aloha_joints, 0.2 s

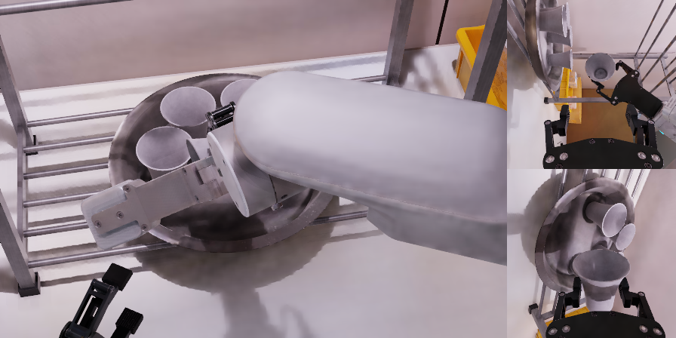R joints 95 12 -91 -78 -10 49 63, 593 8 210, 64 5 -77, 73 28 63, 47. L joints 11 14 -3 -119 -115 29 21, 469 126 182, 82 -57 1, -1 1 100, 69. Camera 116 76 782, 62 -12 -78, -18 -98 0
[0.186, 0.247, -0.057, -2.085, -2.013, 0.506, 0.363, 1.00, 1.664, 0.209, -1.593, -1.364, -0.168, 0.860, 1.093, 0.68]

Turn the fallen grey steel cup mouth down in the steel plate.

[0.186, 0.247, -0.057, -2.085, -2.013, 0.506, 0.363, 1.00, 1.757, 0.219, -1.686, -1.473, -0.204, 0.849, 1.091, 0.02]
